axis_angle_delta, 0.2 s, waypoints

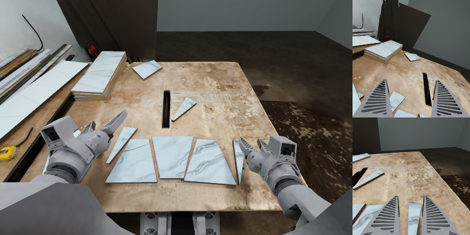R 194 -265 155, 85 -12 -51, -15 -99 -1, 62. L 226 267 251, 94 2 -34, 13 -94 31, 119. Base. Head 0 48. Camera -107 24 635, 66 0 -75, 0 -100 0

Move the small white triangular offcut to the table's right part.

right position: -1.2 0.2 -4.4; rotation: 0.16 0.82 -0.54 5.9; gripper: 6.3
base: 0.0 0.0 0.0
